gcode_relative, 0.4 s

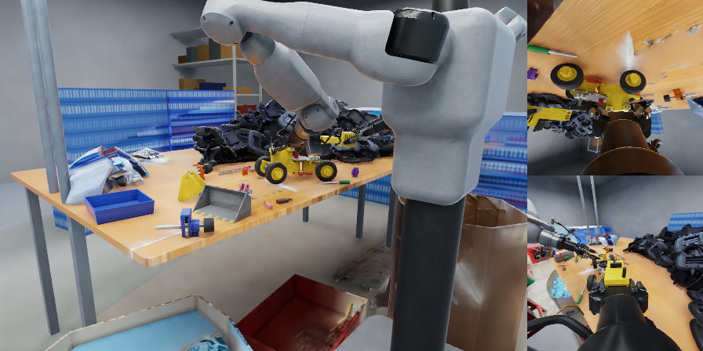R 410 -273 122, 62 66 -42, 72 -70 -3, 56. L 501 -48 101, 76 -41 -51, 46 89 -3, 85. Camera -249 853 295, 67 -71 -23, -73 -68 0

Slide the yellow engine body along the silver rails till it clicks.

T1 G91 G1 X-39.4 Y6.3 Z-35.2 A-3.0 B0.3 C0.4 S15.4
T2 G91 G1 X-0.6 Y-0.5 Z-0.3 A0.0 B0.0 C0.0 S86.0
